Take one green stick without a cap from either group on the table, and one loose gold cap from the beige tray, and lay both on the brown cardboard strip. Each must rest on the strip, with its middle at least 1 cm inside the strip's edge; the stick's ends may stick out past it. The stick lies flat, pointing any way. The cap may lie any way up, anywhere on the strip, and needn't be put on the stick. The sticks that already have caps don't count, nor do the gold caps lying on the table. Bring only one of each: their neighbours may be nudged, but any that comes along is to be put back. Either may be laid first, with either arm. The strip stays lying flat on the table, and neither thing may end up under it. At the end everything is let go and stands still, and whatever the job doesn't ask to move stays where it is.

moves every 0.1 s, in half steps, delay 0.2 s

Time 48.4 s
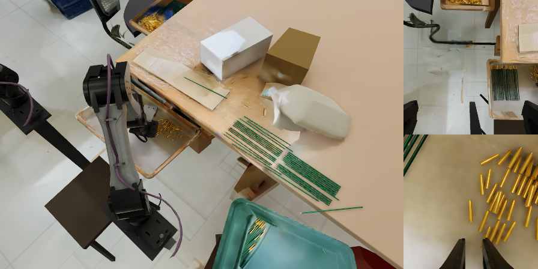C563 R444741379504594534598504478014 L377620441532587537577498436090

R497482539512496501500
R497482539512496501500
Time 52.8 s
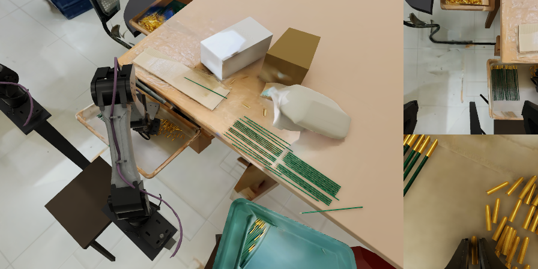C563 R444746386503592539598505480008 L377620441532587537577498436090

hold
R499494504
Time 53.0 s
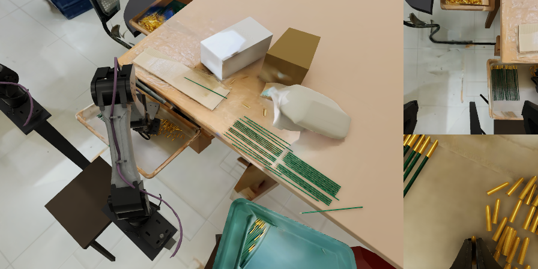C563 R444746386503592539598505480004 L377620441532587537577498436090

R498486510503500500500
R494474508503500500507
R493464503
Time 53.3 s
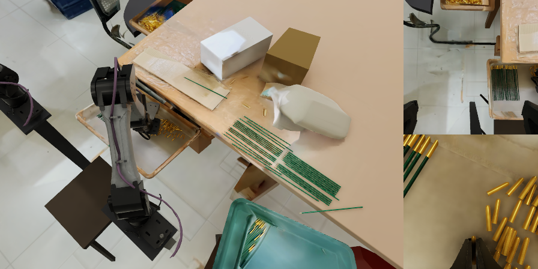C563 R444746386503592539598505480003 L377620441532587537577498436090

R493456500500500500500
R493450500
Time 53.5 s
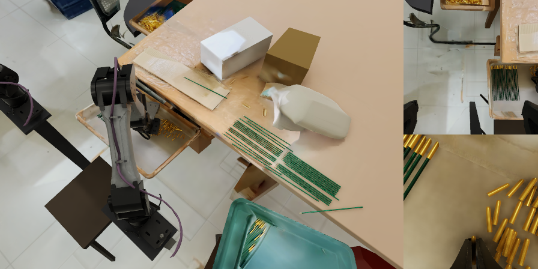C563 R444746386503592539598505480003 L377620441532587537577498436090

R492456504
R493468503
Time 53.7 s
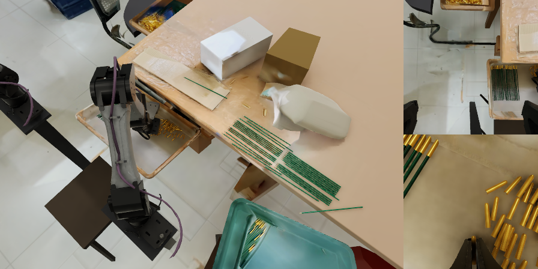C563 R444745386503592539598505480004 L377620441532587537577498436090

R494478498
R493482495
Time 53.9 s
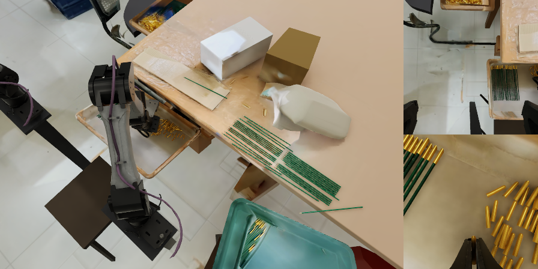C563 R444742387503592539598505480004 L377620441532587537577498436090

R494480498
R493482503
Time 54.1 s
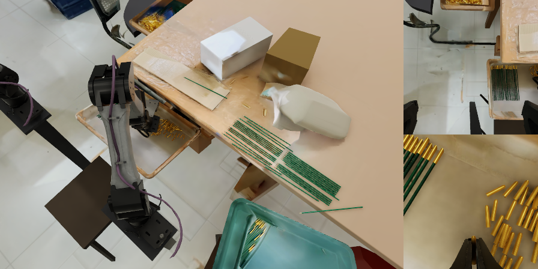C563 R444742386503592539598505480004 L377620441532587537577498436090

R495486507
R498492503
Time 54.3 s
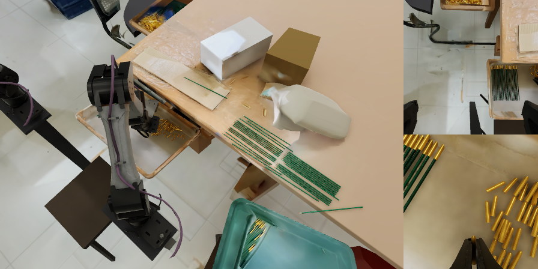C563 R444741386503592539598505480004 L377620441532587537577498436090

hold
hold
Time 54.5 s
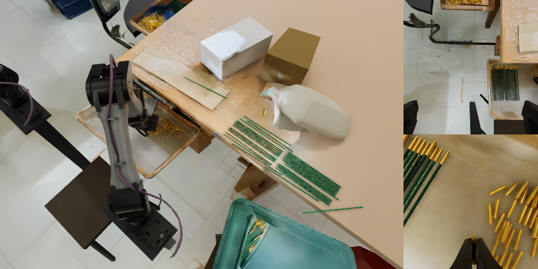C563 R443740387503592539598506481004 L377620441532587537577498436090

hold
hold
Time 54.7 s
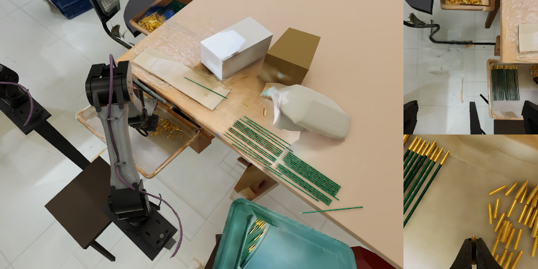C563 R443740386503592539598506480004 L377620441532587537577498436090

hold
R495484494
R489470488
R479438478
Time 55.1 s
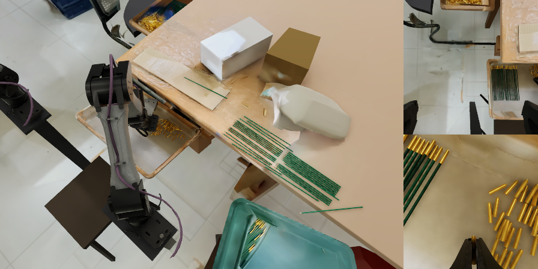C563 R443740386503592539598506480004 L377620441532587537577498436090

R474414474
R477384474
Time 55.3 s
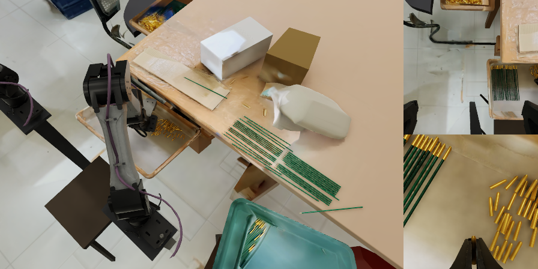C563 R442737384502592539598506480004 L377620441532587537577498436090

R483368476501504496500
R498354482500506493500
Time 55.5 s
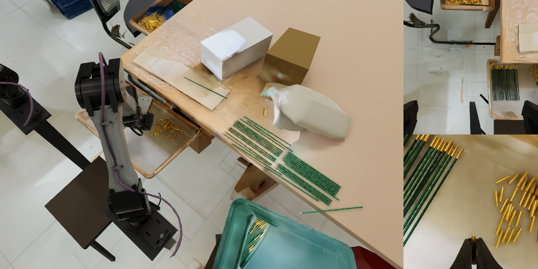C563 R439729383501592540598507482004 L377620441532587537577498436090

R508352481500506490500
R532358493498506489500
